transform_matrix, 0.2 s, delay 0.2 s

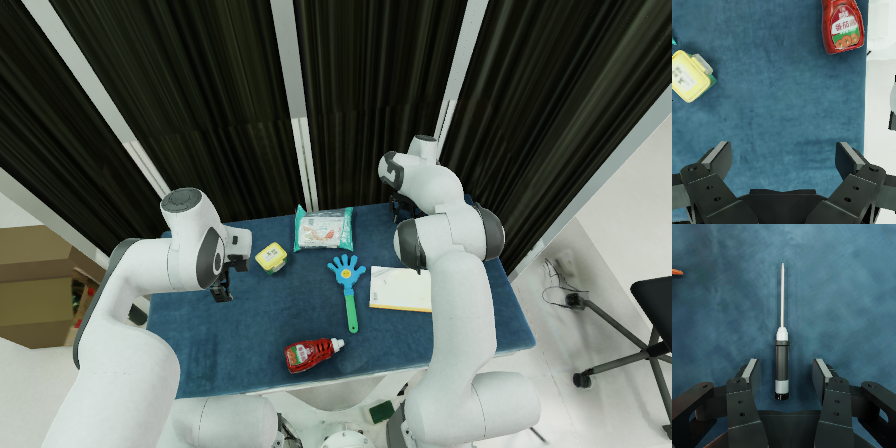R 657 -276 26, -27 14 -95, 49 87 -1, 45. L 325 253 299, 0 1 -100, -100 1 0, 85. Camera -88 -3 1115, 57 -2 -82, -7 -100 -2
right matrix: -0.830 0.486 -0.273 0.657 0.464 0.874 0.144 -0.276 0.308 -0.007 -0.951 0.026; gripper: 0.045
left matrix: -0.010 -1.000 0.001 0.325 -1.000 0.010 0.006 0.253 -0.006 -0.001 -1.000 0.299; gripper: 0.085

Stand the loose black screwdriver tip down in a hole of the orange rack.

right matrix: -0.832 0.491 -0.258 0.654 0.470 0.871 0.144 -0.277 0.295 -0.001 -0.955 0.024
